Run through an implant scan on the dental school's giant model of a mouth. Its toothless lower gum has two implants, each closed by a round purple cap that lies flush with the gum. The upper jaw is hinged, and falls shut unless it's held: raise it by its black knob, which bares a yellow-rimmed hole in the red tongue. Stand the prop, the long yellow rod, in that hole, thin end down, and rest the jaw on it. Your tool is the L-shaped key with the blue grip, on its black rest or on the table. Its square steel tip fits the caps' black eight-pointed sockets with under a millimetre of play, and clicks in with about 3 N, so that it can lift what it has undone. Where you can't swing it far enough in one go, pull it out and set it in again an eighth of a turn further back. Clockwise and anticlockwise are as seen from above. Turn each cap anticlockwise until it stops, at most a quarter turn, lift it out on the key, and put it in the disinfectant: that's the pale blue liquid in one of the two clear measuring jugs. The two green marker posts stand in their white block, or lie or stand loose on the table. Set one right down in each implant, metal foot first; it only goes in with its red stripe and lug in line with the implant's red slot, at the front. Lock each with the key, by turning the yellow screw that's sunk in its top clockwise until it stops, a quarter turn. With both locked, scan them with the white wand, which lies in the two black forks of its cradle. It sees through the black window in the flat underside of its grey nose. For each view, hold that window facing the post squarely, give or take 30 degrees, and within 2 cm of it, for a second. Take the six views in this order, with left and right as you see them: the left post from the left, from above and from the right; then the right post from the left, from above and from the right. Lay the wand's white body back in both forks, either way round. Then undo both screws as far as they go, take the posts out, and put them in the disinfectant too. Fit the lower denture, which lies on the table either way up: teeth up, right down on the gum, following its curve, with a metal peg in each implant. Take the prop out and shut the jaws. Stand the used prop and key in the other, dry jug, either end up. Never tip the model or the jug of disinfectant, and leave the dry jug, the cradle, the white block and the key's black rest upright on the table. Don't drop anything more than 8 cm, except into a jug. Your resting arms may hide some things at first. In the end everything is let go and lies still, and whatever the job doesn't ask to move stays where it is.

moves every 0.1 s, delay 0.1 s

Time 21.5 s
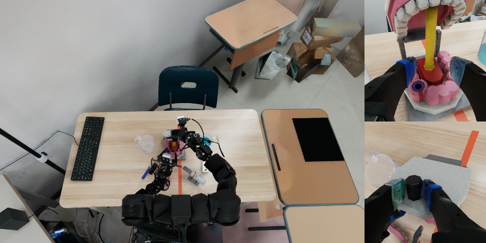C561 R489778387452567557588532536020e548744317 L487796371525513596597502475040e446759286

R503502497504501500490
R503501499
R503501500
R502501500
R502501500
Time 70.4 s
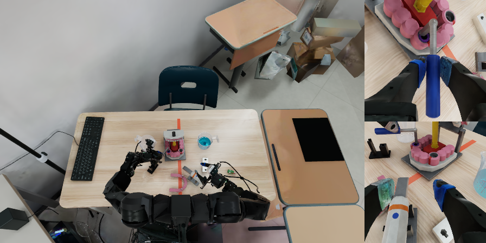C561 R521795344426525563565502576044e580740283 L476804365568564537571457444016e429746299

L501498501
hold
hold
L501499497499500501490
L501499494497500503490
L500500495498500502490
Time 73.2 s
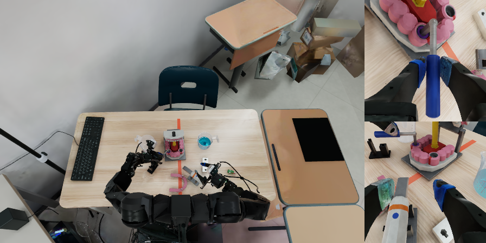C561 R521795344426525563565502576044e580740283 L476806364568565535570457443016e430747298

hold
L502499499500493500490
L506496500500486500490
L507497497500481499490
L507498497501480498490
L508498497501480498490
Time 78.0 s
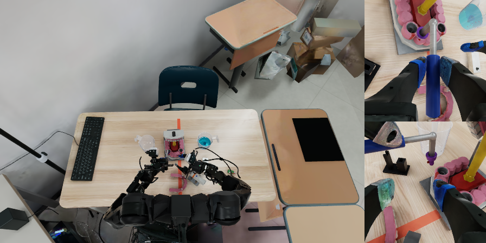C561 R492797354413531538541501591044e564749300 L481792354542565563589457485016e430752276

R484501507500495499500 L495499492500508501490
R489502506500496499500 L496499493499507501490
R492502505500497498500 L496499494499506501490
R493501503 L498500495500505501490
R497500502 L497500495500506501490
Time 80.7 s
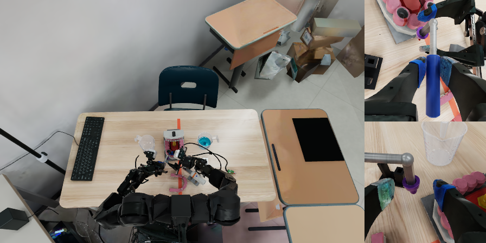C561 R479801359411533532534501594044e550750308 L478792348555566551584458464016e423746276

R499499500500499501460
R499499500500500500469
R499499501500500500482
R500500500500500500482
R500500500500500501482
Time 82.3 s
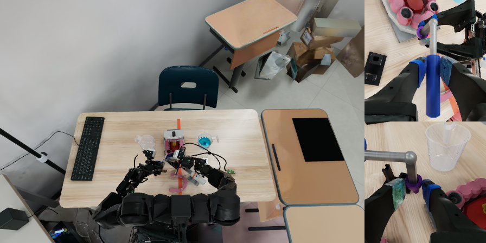C561 R477799358409529530532503595018e549751308 L476790348552569551585460466016e422745276

R504507501500500497490 L506493501502502497490
R503504500 L504495501
L501498501
L501498501
hold
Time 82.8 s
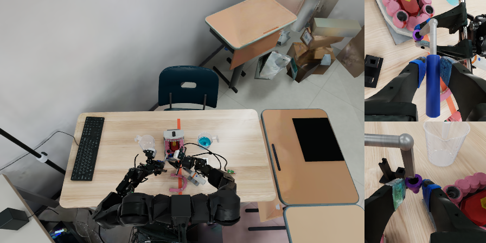C561 R479801359410532531533502594018e550750308 L478788348555566551584459464016e422745276

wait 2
R510498498499501500490
R519495496
R525495499499503498490
R523495501498504498490
R524492510497506497490
R529492518496508495490
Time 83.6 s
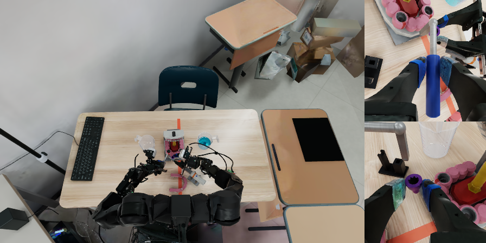C561 R489799360413537534537502593018e558748306 L478788348555566551584458464016e422745276

R532492521496509494490
R532492520497510495490
R533492520497510495490
R521496512498506497490
R521495514498506496490
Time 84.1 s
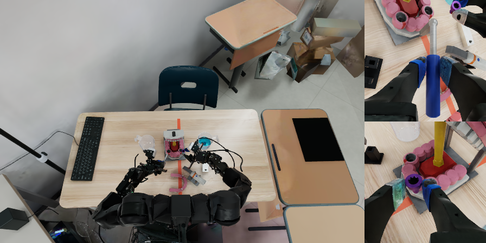C561 R503797368423547543550504586018e565745305 L478788348555566551584458464016e422745276

R526495516496508495490
R534492522497510494490
R535492522497510494490
R534493520496510494490
R535493520496510494490
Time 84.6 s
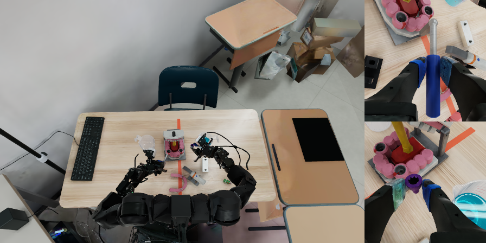C561 R518795377435558550563504577018e569742306 L478788348555566551584458464016e422745276

R523495513498507496490
R523496513498507496490
R528496515496508495490
R530494518497509495490
R524494515498507497490
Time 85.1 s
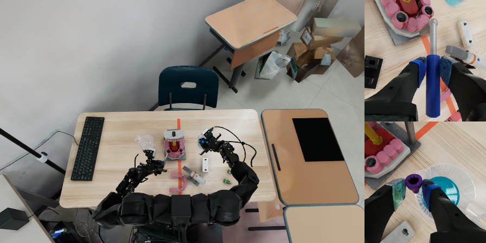C561 R530793384447565554573501569018e570739308 L478788348555566551584458464016e422745276

R519498511497506497490
R515503511497505497490
R509507509498503498490
R503508504
R500508502
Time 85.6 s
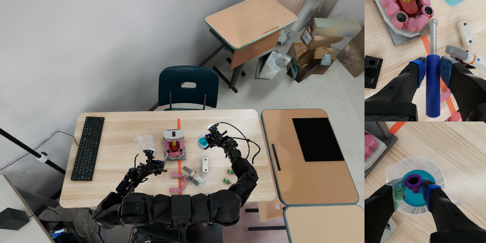C561 R536795389454570555577500564018e569738311 L478788348555566551584458464016e422745276

R499507502
R497507502
R498507502
R498507502
R498507502
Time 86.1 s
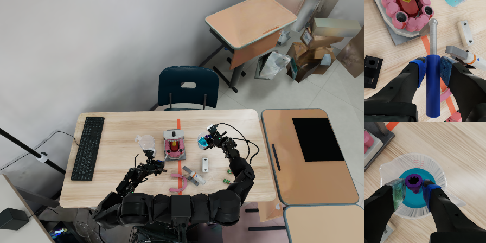C561 R536798389454570555577500563018e566739312 L478788348555566551584458464016e422745276

R498504502
R499501501
hold
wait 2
R499500500501500500517
R499500500500500500517
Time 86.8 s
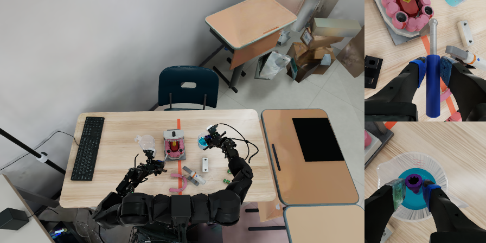C561 R536799390454569556577500563020e565739313 L478788348555566551584458464016e422745276

R500500500500500500515
hold
hold
hold
hold
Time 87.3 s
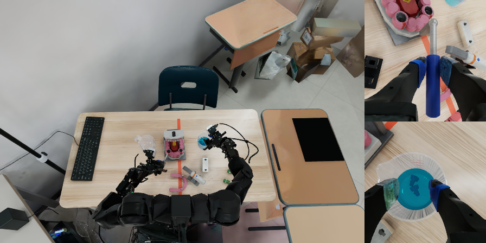C561 R536799390454569556577500563034e565739312 L478788348555566551584458464016e422745276

hold
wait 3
R504491496 L494504505506502502490
R509482491 L489508511511504504490
R514482488498500497510 L485513513513504505490
R513488485496498495510 L486511514514505504490
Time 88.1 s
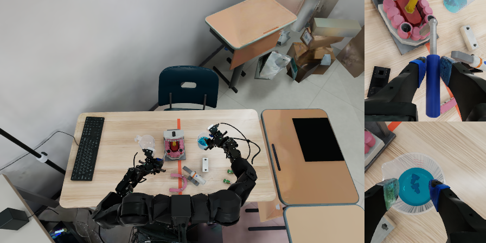C561 R539795387456571555577499564038e569737310 L475789353555560558583468454016e422745276

R508495484495496493506 L486510515515505504490
R510502484493495490500 L485510516515505505490
R511509483491493487500 L486511515515505505490
R514512481490493485500 L487510515515505504490
R515510482491493485500 L488510514514504504490
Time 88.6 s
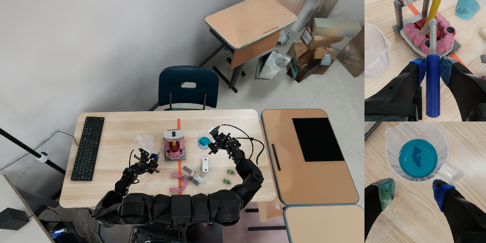C561 R543796380464583542571495570043e574735308 L468792360557548567580488441016e422745278

R515511480491493485500 L488509514513504504490
R513511480490493485500 L494506508507502502490
R512511481490492485500 L498504503
R512511482491492486500 L502502500
R511512481490492486500 L502501499
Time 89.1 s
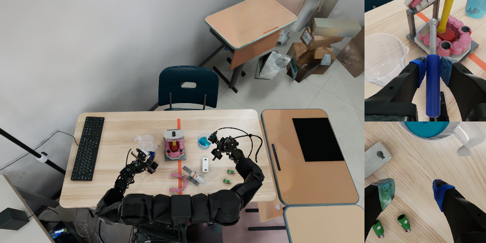C561 R551803369486596523559490580043e574733309 L464794364557541571578501437016e423747280

R512512480490493485500
R512511482490493485500
R514511481490493485500 L500502499
R513511482490493486500
R515513480490493485500
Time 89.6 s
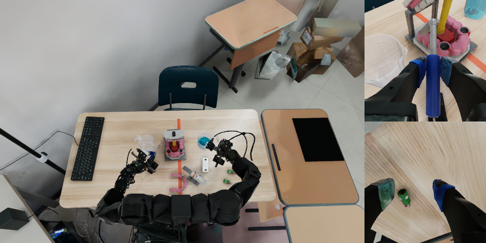C561 R558809359510599505546491588043e572734311 L465794364558540571577501437016e424747280

R513513480490493486500
R507508486493495491500
R507506489494496492500e493509498
R509507488494496491500e492511497
R507509486494497492500
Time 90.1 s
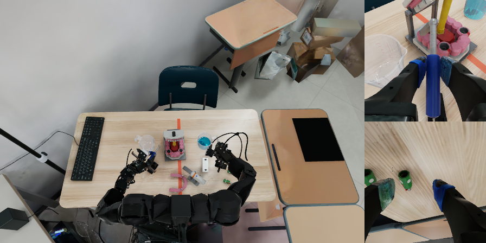C561 R563813352529596495536494593043e568737312 L465794364558540571577501437016e424747280

R505505491496497494500
R505503494497498495500
R504504493496498495500
R505505492496498495500
R504504493496497495500
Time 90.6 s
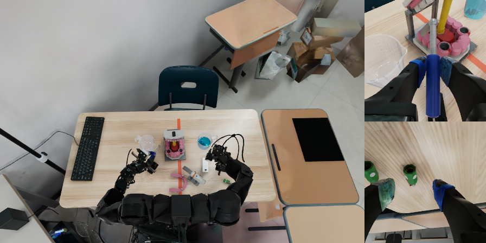C561 R565815349537592491532496595043e566739312 L465794364558540571577501437016e424747280

R505504493497497495500
R504504493497498496500
R503503495498499497500
R502501498
hold
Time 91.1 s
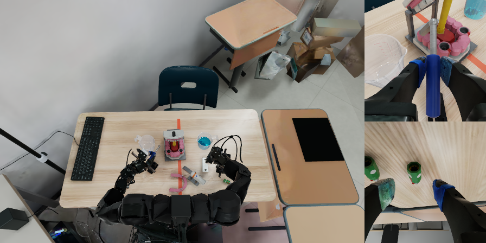C561 R566816347542590489529498596043e564740312 L465794364558540571577501437016e424747280

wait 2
R503506498
R505511497
R505513496
R505511497
R504509498
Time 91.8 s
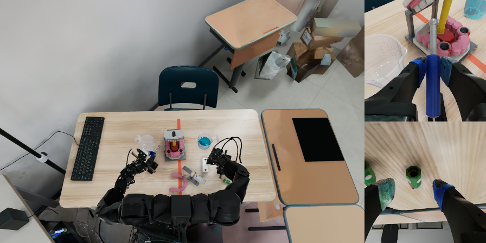C561 R569820346543590489529497596043e563741312 L465794364558540571577501437016e424747280

R502505498
R502504498e497506496
R502506499e496507496
R502508497
R502507498
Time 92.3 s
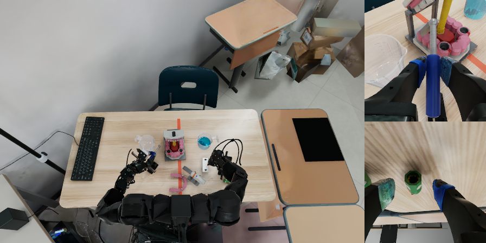C561 R570823346544589489529498596043e561743311 L465794364558540571577501437016e424747280

R502504499
R500502499
hold
R499501500500501501460
R499501500500501501460
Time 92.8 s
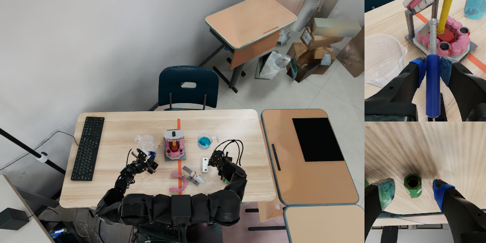C561 R571824345543589489529498596030e561743311 L465794364558540571577501437016e424747280

R499501500500500501470
R499501501500500501482
R499501501500500501482
R499501501500501501482
hold
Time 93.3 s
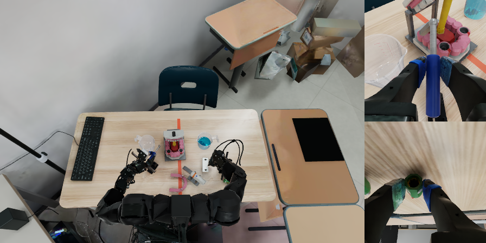C561 R571824345543589488529499596019e560743311 L465794364558540571577501437016e424747280

hold
hold
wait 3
R499491500
R499482500
R500480502502501501490
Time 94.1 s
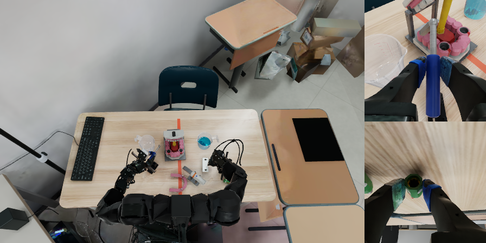C561 R570821345543590487530499595019e562743311 L465794364558540571577501437016e424747280

R498484503
R492489503502501503490
R489492503503501505490
R482493506505502509490
R476492507507503511490
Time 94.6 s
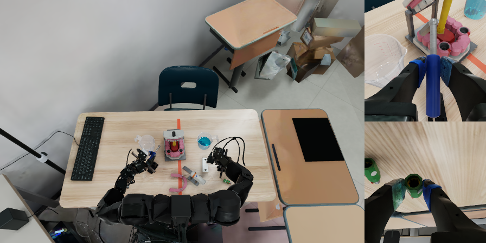C561 R565816347535593492532497595019e567741309 L465794364558540571577501437016e424747280

R469491510509504513490
R466490510509504515490
R478493506505502510490e506494500
R479492506505502509490e506494501
R474491509508503511490
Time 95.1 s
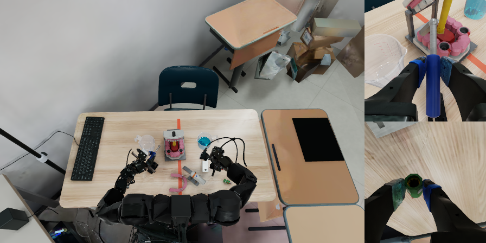C561 R551814349514599501538494592019e570740307 L465794364558540571577501437016e424747280

R478491509507502510490
R477491508506502510490
R474492507507504512490
R478493506505503510490
R478493506505502510490
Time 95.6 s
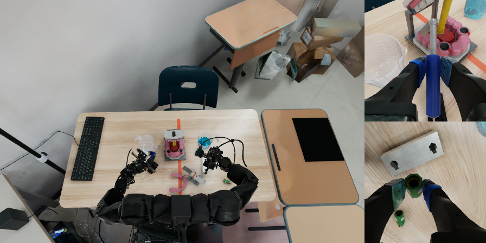C561 R537809354494599513544491589019e571740306 L465794364558540571577501437016e424747280

R472491508507503512490
R475492506506502510490
R474492507506502510490
R468491510508503513490
R476492507506502510490
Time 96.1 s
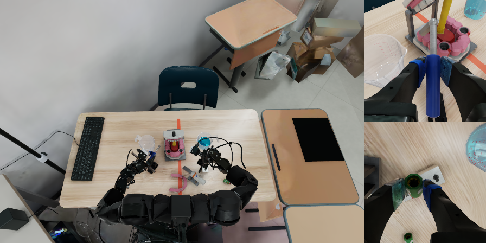C561 R524806358476594525551490586019e570742304 L465794364558540571577501437016e424747280

R477493506506502510490
R472491509508503513490
R476493506505502510490
R476493506505502510490
R471491510508504512490
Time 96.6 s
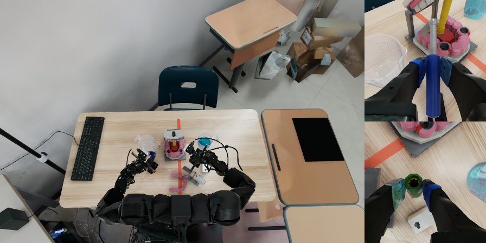C561 R513803361461585535556492583019e567745303 L465794364558540571577501437016e424747280

R478494506505502509490
R478494505505502509490
R472491510508504512490
R477494505505502510490
R478495506505502510490
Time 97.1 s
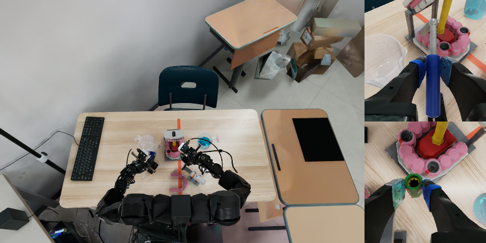C561 R498798363446571546560495580019e563748302 L465794364558540571577501437016e424747280

R474493511507504512490
R477495506505502509490
R481499509504502508490
R483502515505502508490
R480502514505501508490
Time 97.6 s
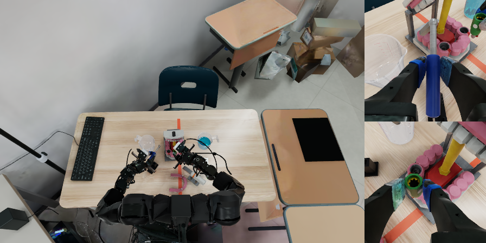C561 R487797368437556555565498576019e556751302 L465794364558540571577501437016e424747280

R489503508502501504490e485505501
R492502509502501503490e487504501
R492502510502501504490
R492505507501501503490
R495503507501501502490
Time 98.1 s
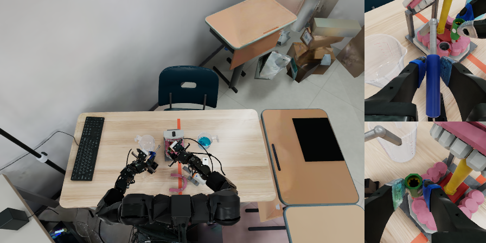C561 R482799371434549558566500575019e549753303 L465794364558540571577501437016e424747280

R497500505
R498502504
R498505503501500501490
R497505504
R498507503
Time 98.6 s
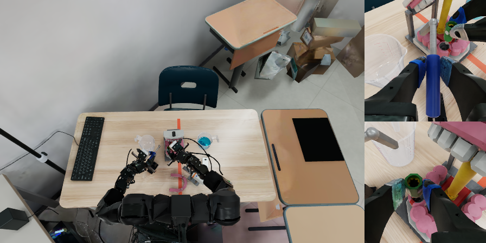C561 R481800373434546559567501574019e546753304 L465794364558540571577501437016e424747280

R498504503
R498501502
R499499501
R499498501
hold
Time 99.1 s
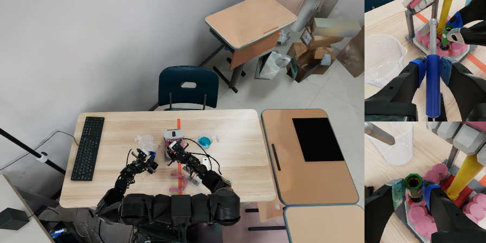C561 R481802374434546559567501574019e544753305 L465794364558540571577501437016e424747280

hold
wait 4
R502501500
R503502500
R501501499500499501490
R499500499
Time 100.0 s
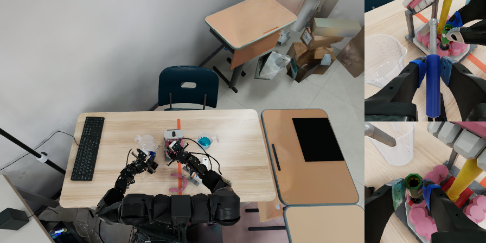C561 R480801373433546558566501575019e544753305 L465794364558540571577501437016e424747280

R499504500
R501507501
R500510500
R500509500
R500506500
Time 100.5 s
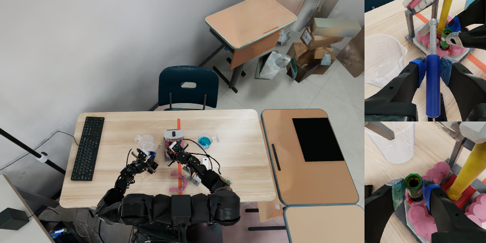C561 R480805374433546558566501575019e542753306 L465794364558540571577501437016e424747280

R500506500
R500506500
R499505500
R500505500
R500505500
